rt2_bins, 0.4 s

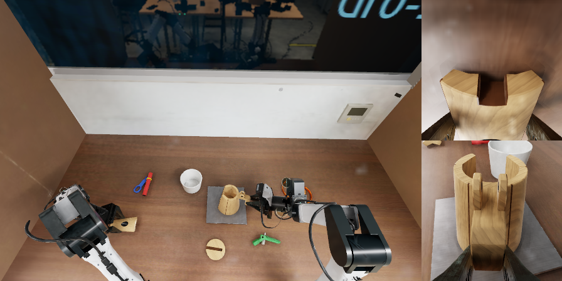R 342 -82 89, 25 90 -36, 96 -27 0, 21. L 257 440 16, 3 -48 -88, 100 6 0, 52. Camera -45 70 889, 66 1 -75, 3 -100 1

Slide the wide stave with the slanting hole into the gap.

0 128 128 128 128 128 128 211 129 125 146 132 122 120 223
